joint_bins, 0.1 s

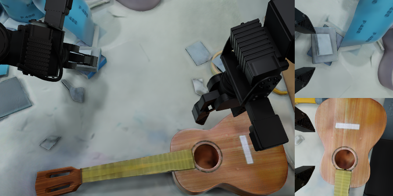R joints -97 -48 101 -109 11 -39 76, 366 -124 153, 1 0 -100, -19 98 0, 71. L joints -57 40 -49 -86 103 68 48, 569 190 96, 45 -13 -88, -26 -96 1, 71. Camera 133 39 781, 42 -3 -91, -6 -100 0

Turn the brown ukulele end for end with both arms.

128 134 128 131 131 116 125 170 128 134 127 119 128 136 120 166
